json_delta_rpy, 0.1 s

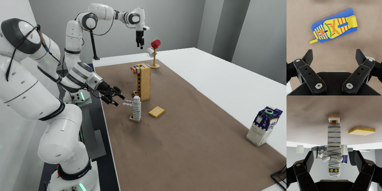R 269 -117 114, 63 -57 -53, 67 74 -1, 78. L 618 572 239, -1 0 -100, 7 -100 0, 87. Camera 146 -903 647, 28 80 -53, 95 -33 0

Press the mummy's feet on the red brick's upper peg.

{"right": {"position": {"x": 4.8, "y": -6.3, "z": -10.3}, "rotation": {"roll": -0.1, "pitch": 0.0, "yaw": 0.7}, "grip": 0.66}}
